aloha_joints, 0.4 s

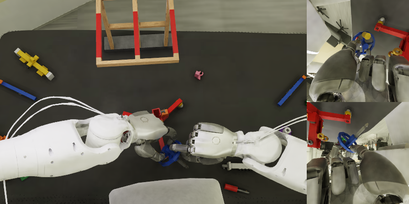R joints 88 -59 -25 111 -112 -32 24, 315 -29 162, -1 66 -75, -47 -67 -58, 5, tips -43 -84 191, -41 -95 191, -28 -73 100, -8 -77 94, 10 -85 84. L joints 103 -49 -30 117 -73 3 -8, 325 7 149, -30 -36 -88, 88 -47 -11, 31, tips -50 73 194, -48 112 193, -28 77 99, -7 79 94, 11 85 83. Camera 170 35 1015, 32 1 -95, 2 -100 0
[1.797, -0.847, -0.529, 2.040, -1.272, 0.058, -0.138, 0.33, -0.050, 0.073, 0.194, -0.048, 0.112, 0.193, -0.028, 0.077, 0.099, -0.007, 0.079, 0.094, 0.011, 0.085, 0.083, 1.529, -1.031, -0.443, 1.941, -1.963, -0.552, 0.415, 0.06, -0.043, -0.084, 0.191, -0.041, -0.095, 0.191, -0.028, -0.073, 0.100, -0.008, -0.077, 0.094, 0.010, -0.085, 0.084]

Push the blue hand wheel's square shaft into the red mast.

[1.784, -0.837, -0.533, 2.038, -1.280, 0.044, -0.147, 0.34, -0.050, 0.073, 0.194, -0.048, 0.111, 0.192, -0.028, 0.077, 0.099, -0.007, 0.079, 0.094, 0.011, 0.085, 0.083, 1.529, -1.031, -0.443, 1.941, -1.963, -0.552, 0.415, 0.00, -0.043, -0.084, 0.191, -0.042, -0.096, 0.192, -0.028, -0.073, 0.099, -0.008, -0.077, 0.094, 0.010, -0.085, 0.084]
